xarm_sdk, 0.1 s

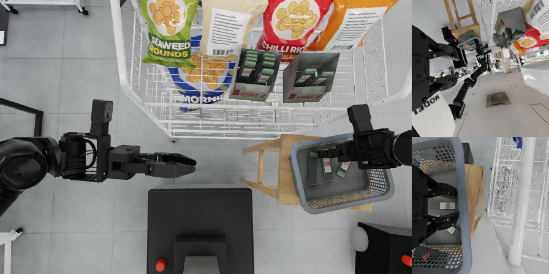R 320 -443 -107, -1 0 -100, 7 -100 0, 40. L 293 22 194, -9 -100 1, -28 4 96, 43. Camera 300 6 697, 11 -3 -99, -2 -100 3
right.set_servo_cartesian([319.9, -442.5, -107.0, 180.0, 0.4, 4.2])
right.set_gripper_position(362)
left.set_servo_cartesian([293.1, 22.4, 193.8, 89.2, -16.2, -5.2])
left.set_gripper_position(387)

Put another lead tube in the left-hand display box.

right.set_servo_cartesian([320.1, -442.3, -110.9, 180.0, 0.4, 4.2])
right.set_gripper_position(363)
left.set_servo_cartesian([293.1, 22.3, 193.9, 89.2, -16.2, -5.2])
left.set_gripper_position(395)
